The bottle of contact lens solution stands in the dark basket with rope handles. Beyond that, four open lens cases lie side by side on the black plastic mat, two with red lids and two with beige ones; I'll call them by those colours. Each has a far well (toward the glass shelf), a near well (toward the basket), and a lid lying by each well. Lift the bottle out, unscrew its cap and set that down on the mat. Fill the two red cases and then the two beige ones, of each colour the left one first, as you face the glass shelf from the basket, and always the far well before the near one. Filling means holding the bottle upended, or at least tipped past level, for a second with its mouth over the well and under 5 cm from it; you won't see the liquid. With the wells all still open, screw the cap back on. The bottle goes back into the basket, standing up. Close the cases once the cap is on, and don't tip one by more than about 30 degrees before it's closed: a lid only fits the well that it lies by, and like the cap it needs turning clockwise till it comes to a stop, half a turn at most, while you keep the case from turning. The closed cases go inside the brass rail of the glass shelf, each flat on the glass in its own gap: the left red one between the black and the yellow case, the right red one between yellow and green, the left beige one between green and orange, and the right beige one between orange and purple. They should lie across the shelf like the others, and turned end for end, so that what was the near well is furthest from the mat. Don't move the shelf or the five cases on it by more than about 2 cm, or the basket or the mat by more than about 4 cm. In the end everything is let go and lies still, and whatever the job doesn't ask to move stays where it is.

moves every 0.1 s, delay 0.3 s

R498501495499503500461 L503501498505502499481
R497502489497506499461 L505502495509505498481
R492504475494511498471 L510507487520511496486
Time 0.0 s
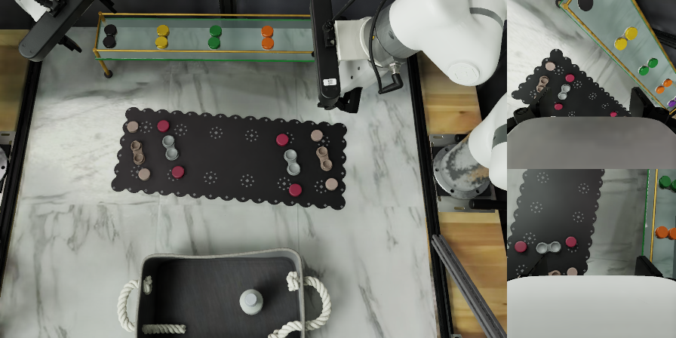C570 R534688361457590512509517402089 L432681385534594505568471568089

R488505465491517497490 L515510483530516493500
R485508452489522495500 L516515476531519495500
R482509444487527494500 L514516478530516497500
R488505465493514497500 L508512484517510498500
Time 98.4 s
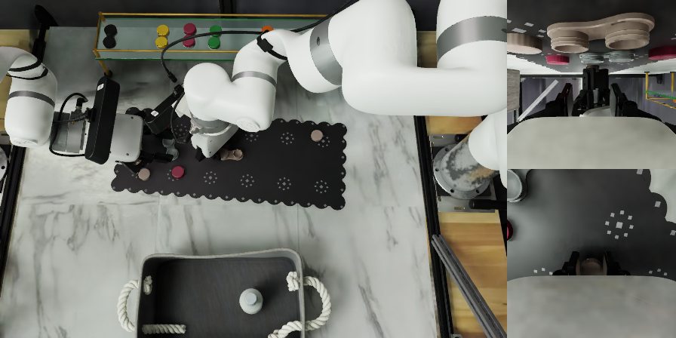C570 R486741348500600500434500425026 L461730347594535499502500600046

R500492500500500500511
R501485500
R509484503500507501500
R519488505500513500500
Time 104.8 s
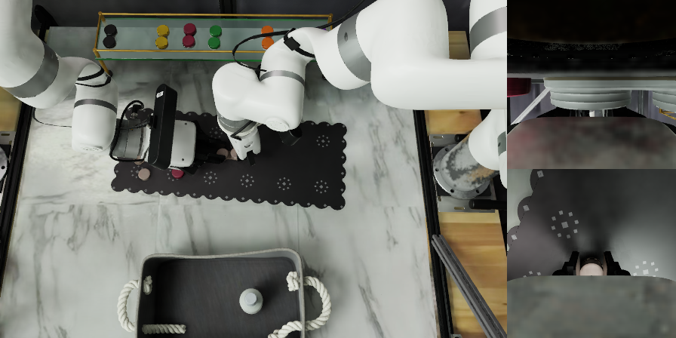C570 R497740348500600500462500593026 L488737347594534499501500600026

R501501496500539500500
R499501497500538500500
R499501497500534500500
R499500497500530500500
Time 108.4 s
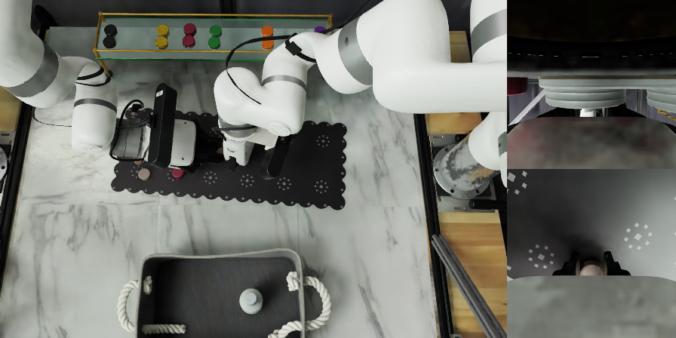C570 R498741345500600500537500593026 L488737348594534499501500600026

R499500500500514500494 L500500498
R500500502500503500494 L500500497
R500500502500501500494 L500500497
R500500502500501500504 L500500498
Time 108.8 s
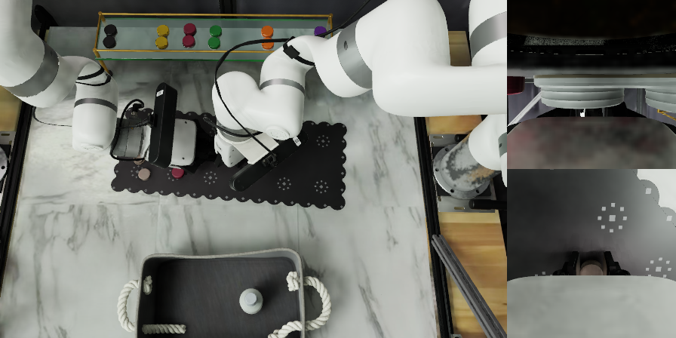C570 R497741344500600500576500565025 L488737348594534499501500600026

R500500502 L500500498
R500500502 L500500497
R500499502 L500500497
R500499502 L500500498
R500500502 L500500498
R500500502 L500500497
R500500502 L500500497
R500500502 L500500498
R500500502 L500500498
R500499502500500499514 L500500497
R500499502500500499508 L500500497
R500499503500487500500
R500500503500472500500
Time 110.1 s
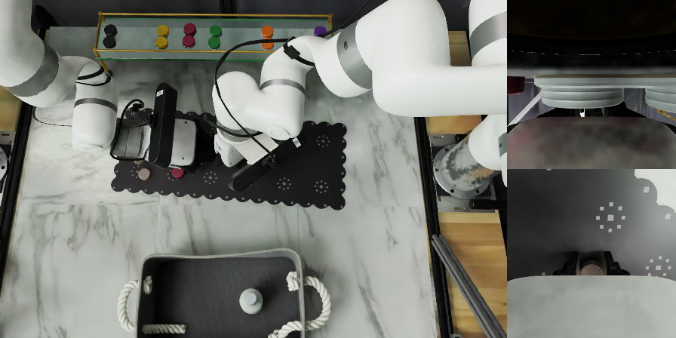C570 R497741344500600500577500564027 L488737348594534499501500600026

R499500504500462500500
R498499504500454500500
R497499503500460499500
R497500502500468499500
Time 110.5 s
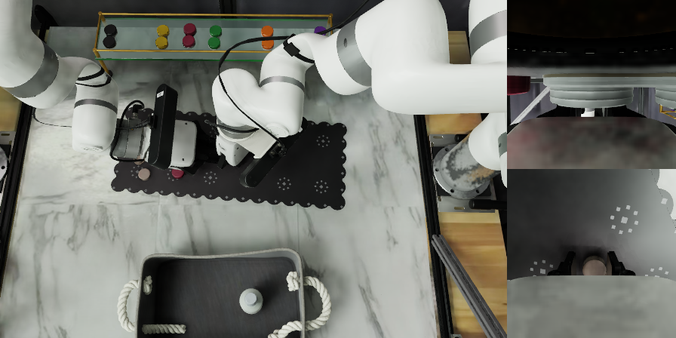C570 R497741346500600500554500584033 L488737347594534499502500600026

R498500504499483500500
R500499507
R500499505500500500486
R499499502500500500486
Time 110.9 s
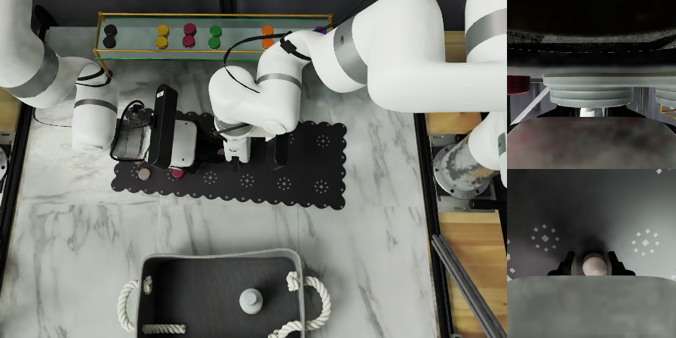C570 R496741347500600500502500600033 L488737347594534499502500600026

R499499501500500500489 L500500499500500500527
R499499501500500500494 L500500498500500500527
R499492501500500500494 L500500499500500500520
R500485500500500500494 L500500501500500500505
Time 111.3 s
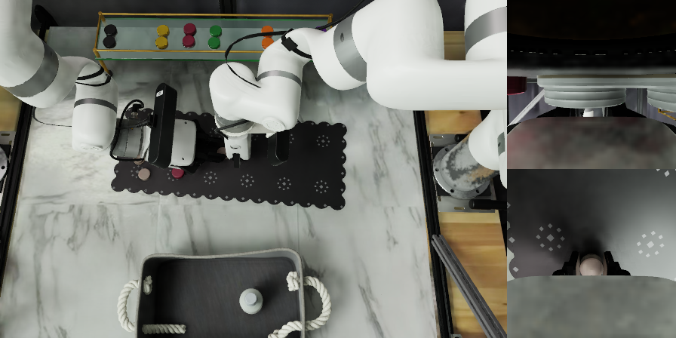C570 R496741348500600500501500600026 L488737347594534499501500600029

R499467500500500500504 L499493501
R499454500 L498487501
R500454510501507502500 L485484500
R506462518501514501500 L471485500
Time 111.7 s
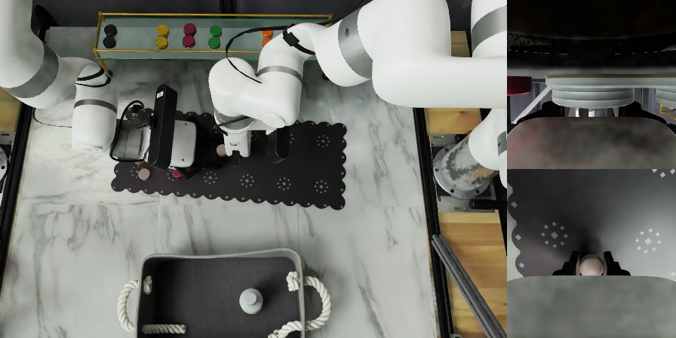C570 R497737348501600499501501600026 L488737347594534499501500600052

R516468530500523500500 L467488499506500505492
R520468540500531501500 L471490497513500509492
R525468547500535500500 L484487492522500514494
R526467548500536500500 L492488489528501519500
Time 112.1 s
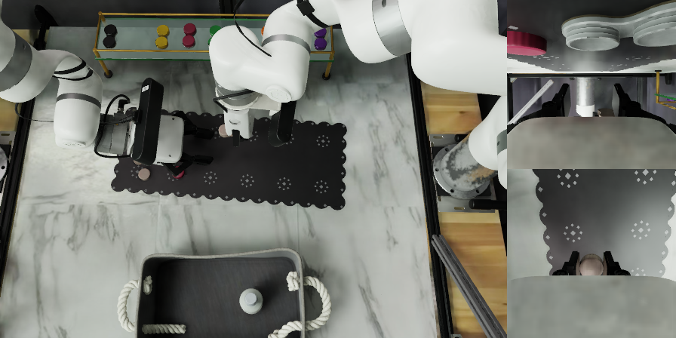C570 R499720354501600500517500598026 L481731347593536500501498600051

R527476551500539501500 L501485487525503518500
R528484554500541501500 L501489490520503516500
R518493531500523499500 L502492493512503510500
R517500531500523500500 L501494493511504511500
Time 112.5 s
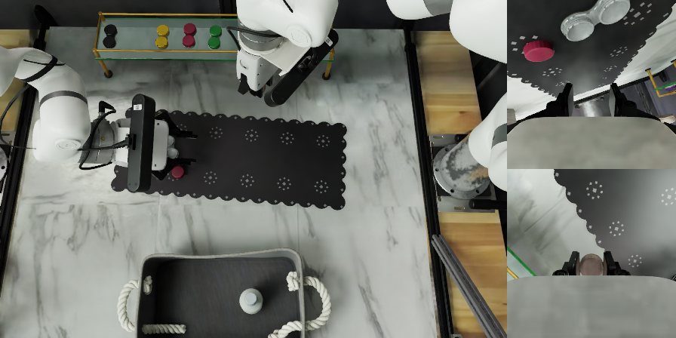C570 R509707374500600500566500575026 L473728345582555515507464593045

R525504546500537500500 L497497492515505517500
R527506548500536499500 L498497490514507519500
R521505539500529499500 L497498491511508518500
R511503521500515500500 L498499493507506512500
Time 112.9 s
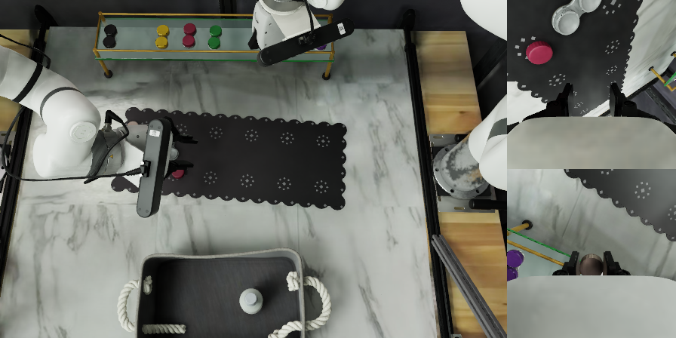C570 R518705391500600500594500535026 L472725342570567526522446581045

R505512511500507500500 L498501492505507514500
R506523510500508500500 L495504491506511521500
R506530505499505499500 L496505490503513521500
R503518499 L498504493500509513500
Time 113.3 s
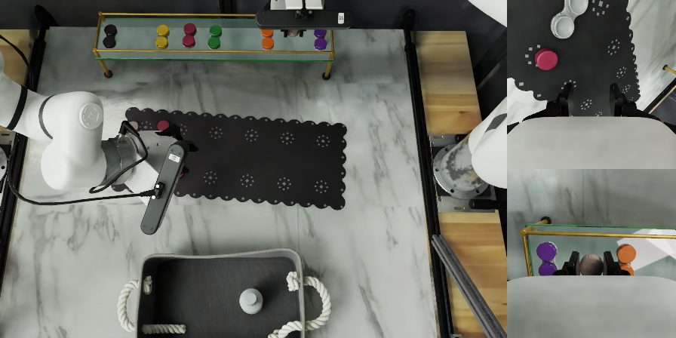C570 R525707405500600500600500501026 L471725339555578530544443569045

R502518498 L498505493499509514500
R500516500 L495509491497514520500
R502516498 L496510490495515519500
R500507499 L498507493496509512500
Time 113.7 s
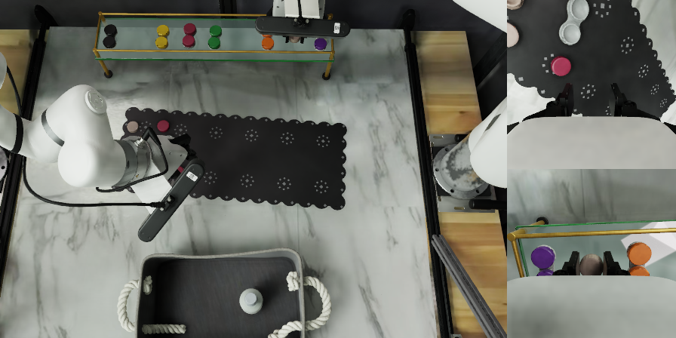C570 R527716406501600500600499495026 L469727336540588526565452560045

R501503498 L498508492493511513500
L496512490489517519500
L498510492490513515500
L501506495493508509500
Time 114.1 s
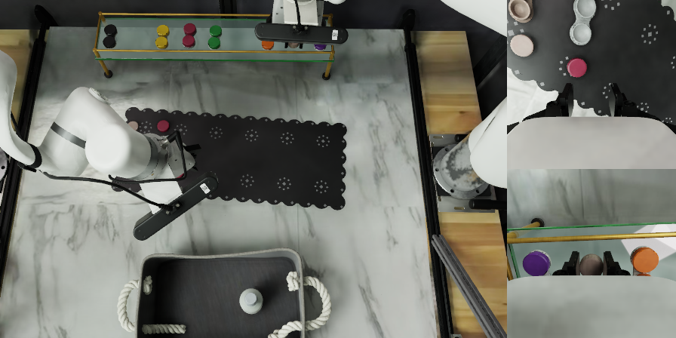C570 R527721407500600500600500495026 L467731332518597514586477545045

L501502498497503504500
L502500500
hold
hold
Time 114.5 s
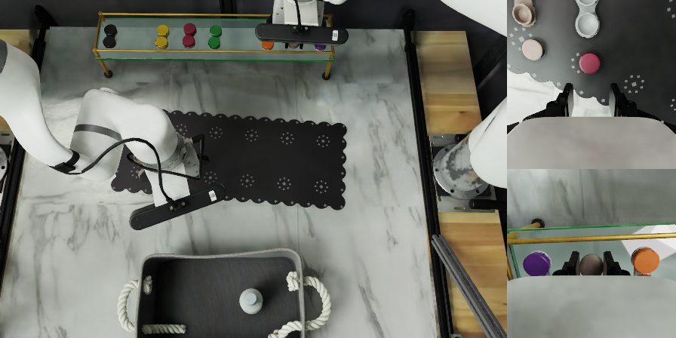C570 R527721406500600500600499495026 L465734329500600500595500531045

hold
R500499500500500500515 L498501506
R500499500500500500515 L496501511
R499492501500500500511 L489503524
R500484500 L485504536
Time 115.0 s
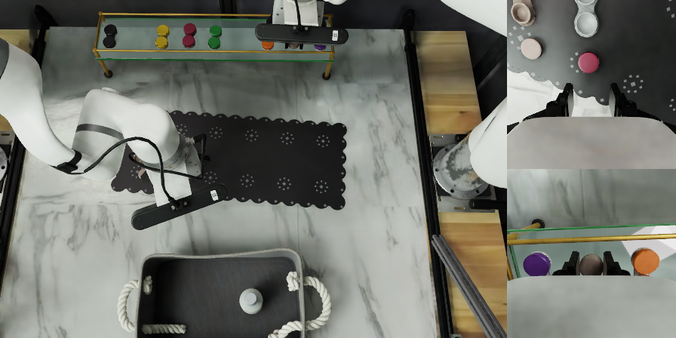C570 R527721406501600500600499495027 L466734329500600500595500531045

R500476495 L482504540
R501473488 L482504540
R504484469 L487508528
R507496452 L492511515
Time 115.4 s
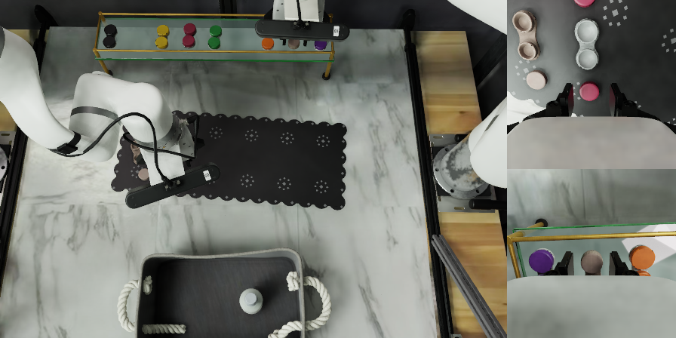C570 R527717406501600499600499495039 L461735341500600500595500531045

R510503444498501501500 L495512506
R509503444497502502500 L498513502
R502505456490512509500 L499508500500501500473
R494506467484521515500 L499502500500500500473
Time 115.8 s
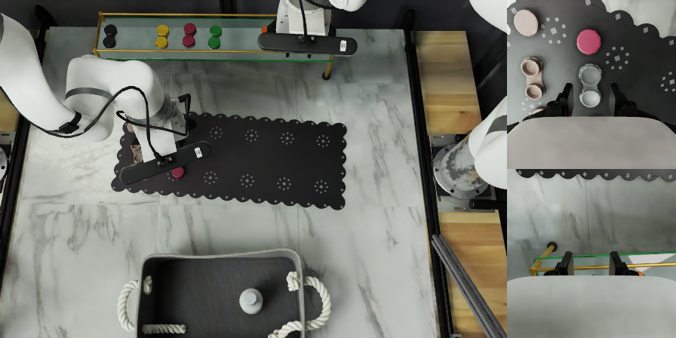C570 R528711391500600499600500494039 L457738351501600500595499531045

R490510471477530518500 L500500500500500500481
R486512470473533520500 L500501500500500500495
R496510484484520511500 L499501500
R495513483485520509500 L499493500
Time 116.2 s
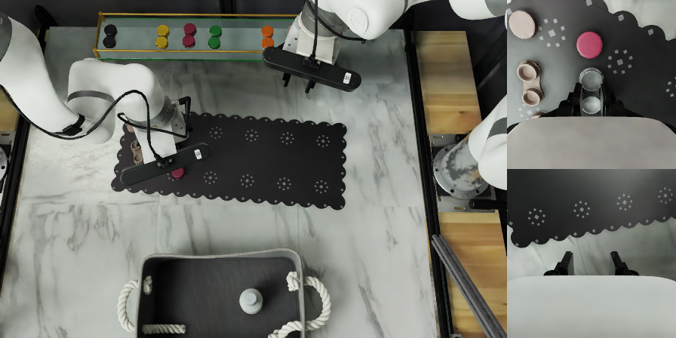C570 R526713373479596482594514468039 L457741351501600500595499531022

R486512478481526514500 L499486500500500500506
R496514483487517508500 L502489501
R496516484489516507500 L506490500500506500500
R489516482488521511500 L508487499500512500500
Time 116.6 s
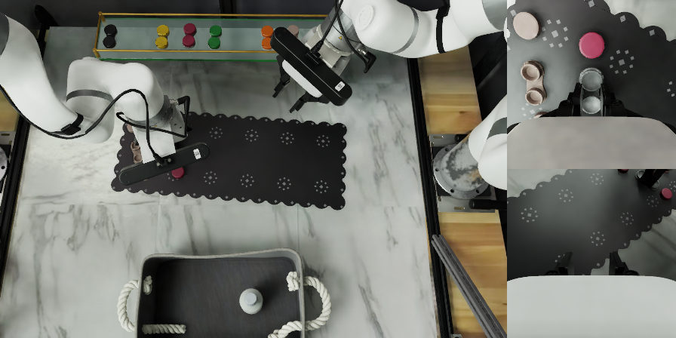C570 R520716364448580469570519431039 L456739351500600500595500531022

R496516485492514506500 L508490499500508499500
R496516485492513507500 L514497498500519500500
R495511490494512508500 L511500498500517500500
R496519486493515508500 L517499498500520499500
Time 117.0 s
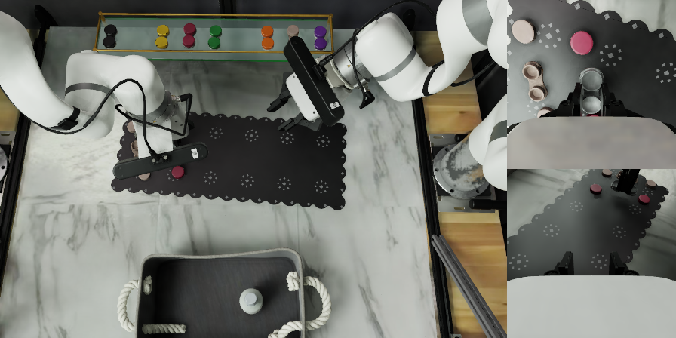C570 R516720358430566473547514413039 L458735351500600500598500522022

R488521481490522515500 L526500496500540500500
R493531477488523516500 L534500495500549500500
R499527482492516511500 L537500495500550499500
R504522487496508505500 L537499495500549499500
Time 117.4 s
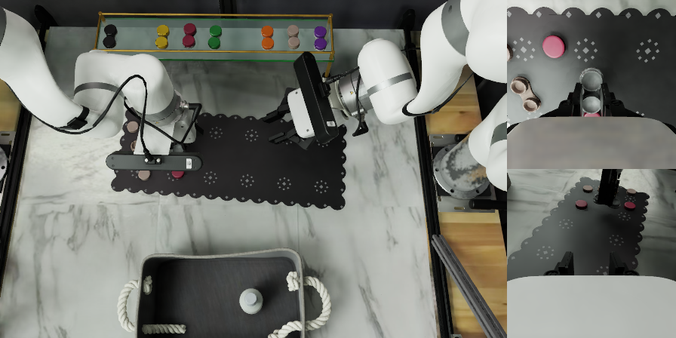C570 R511725353414549486521509403039 L465734350500600500599500484022

R501510493498503502500 L536500495500548500500
R503506497 L537499496500549499500
L532499496500540499500
L526500497500532499500
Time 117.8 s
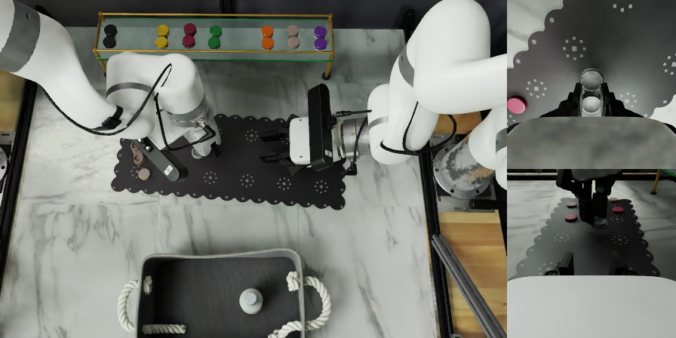C570 R509733347406534501499500400039 L478734348500600500558500418022

L517507498500520500500
L510513499500509500500
L504515499500504500500
L501514499
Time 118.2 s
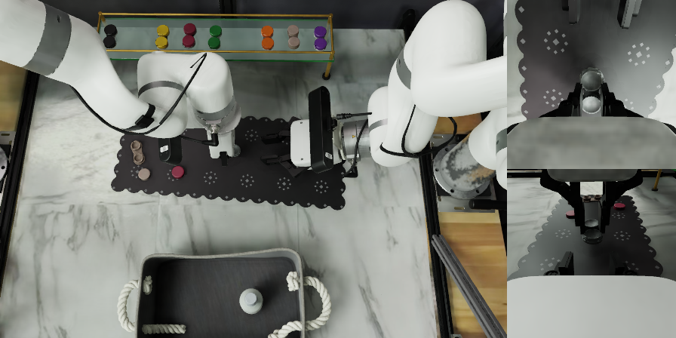C570 R509734346406534501499500400039 L490735347500600500505500400022

L500508499
L499503499
hold
hold
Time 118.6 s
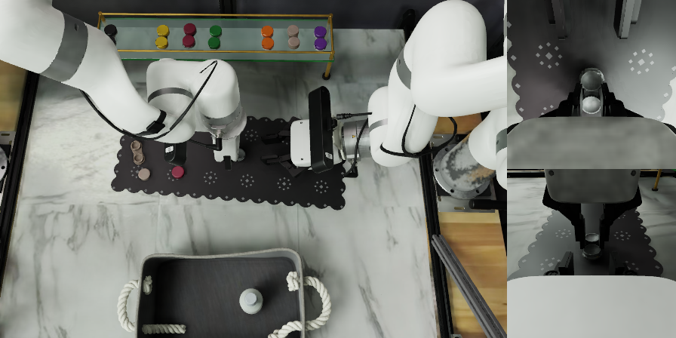C570 R509734346406534501499500400039 L492740347500600500499500400022

L501500499500500500518
L501500499500500500518
L500492499500500500514
L499485500
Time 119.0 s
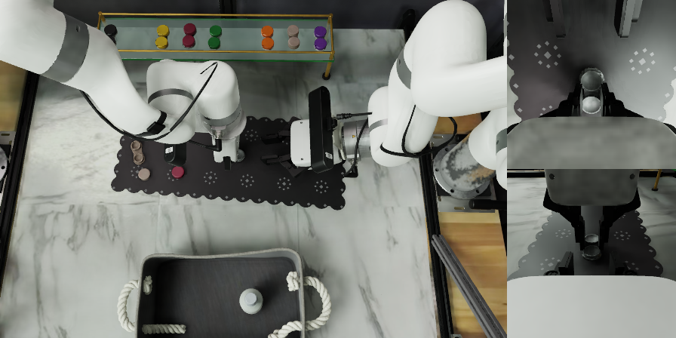C570 R509734346406534501499500400039 L491741347500600500499500400024

L494484496500495499500
L487487492500490499500
L471494484500482500500
L461498478500474501500
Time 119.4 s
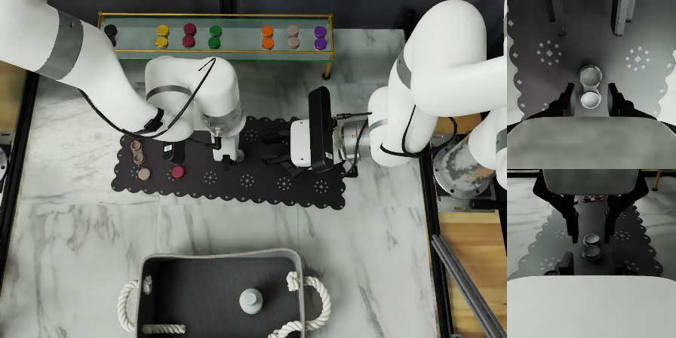C570 R509734346406534501499500400039 L491737347500600500501500400040

R494502500500500500507 L449502472500470501500
R489503500500500500507 L444502469500466500500
R482504500500500500505 L448502473500472501500
R478505500 L457502478500477502500
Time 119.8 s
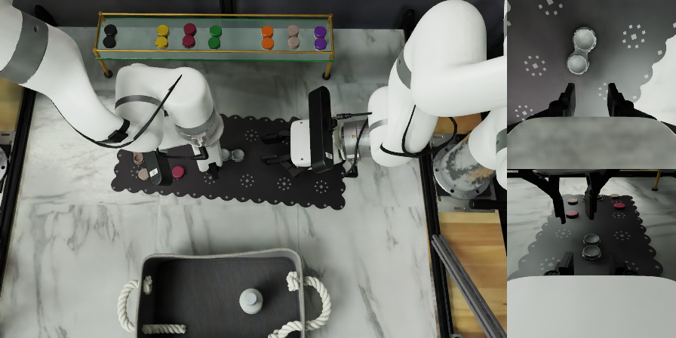C570 R509734346406534501499500400040 L479734339501600500535500406040

R476505500 L472502486500484501500
R475506499 L482501491500491500500
R479505499 L491500496500496500500
R484503500 L497500499
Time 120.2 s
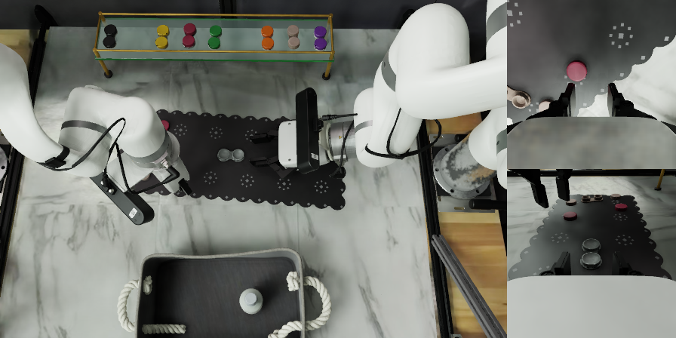C570 R502736347406535501499500400046 L461735329500600500570500428040

R492502500
R497500499
hold
hold
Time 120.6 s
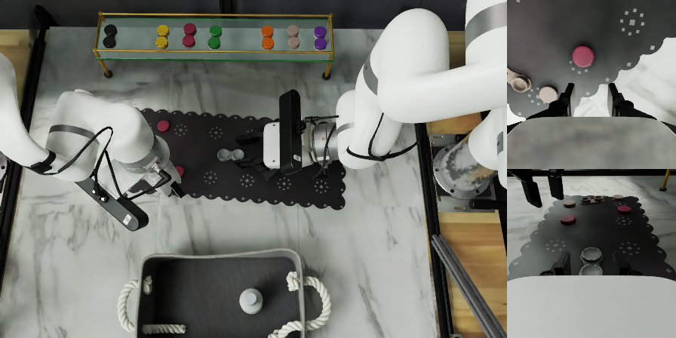C570 R495738347406535501499500400046 L457735327500600500574500432040

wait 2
R500500500 L503502507
R500500501 L506504514
L508508518
L509511518
L505513511
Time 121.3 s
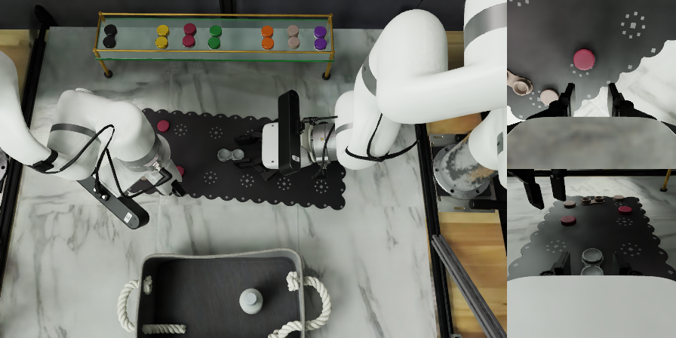C570 R494738346406535501499500400046 L458735329501600500573500432040

L501514503
L499509501500500500483
L499503501500500501483
L500500500500500500487
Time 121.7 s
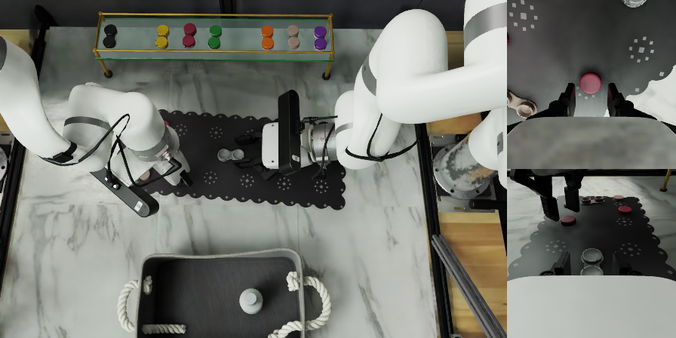C570 R494738346406535501499500400046 L461740334501600500574500432040

L501500500500500500495
L500493500500500500495
L500486500500500500495
L511484505500500500505
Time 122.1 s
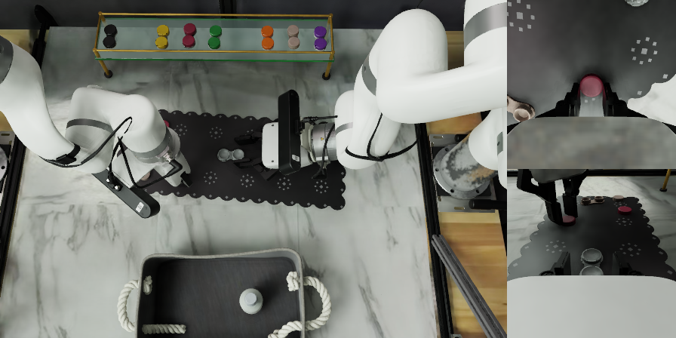C570 R494738347406535501499500400046 L461741334501600500574500432028

L521486509
L539491516
L551496521500501499500
L550499520
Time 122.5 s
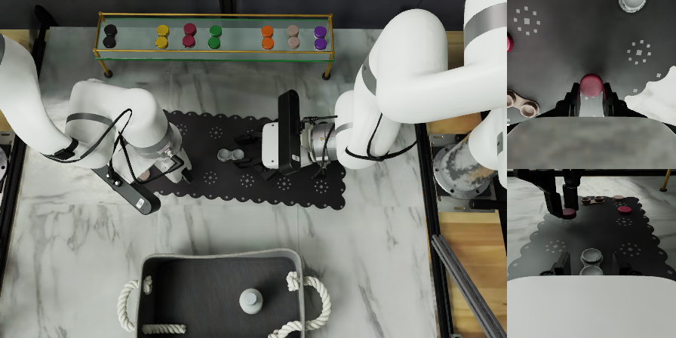C570 R494738347406535501499500400046 L463737336500600501573501432028

L544499517
L527504510
L513508504
L503506501
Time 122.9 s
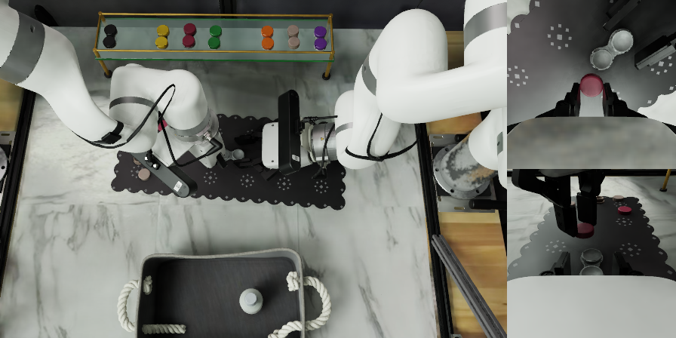C570 R494738347406535501499500400046 L480735343500600501573500431028

L501502501
hold
hold
hold
